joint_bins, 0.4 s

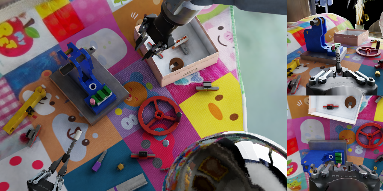R joints -119 -43 84 102 -131 19 50, 479 -94 235, 11 41 -90, -96 -21 -21, 29. L joints 3 -6 90 -112 -43 -36 -7, 345 185 81, 64 -71 -31, -76 -65 -8, 14. Camera 33 93 1113, 35 -15 -92, -40 -92 0

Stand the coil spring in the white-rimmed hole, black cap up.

128 127 128 128 129 128 127 73 109 119 116 154 133 120 184 0
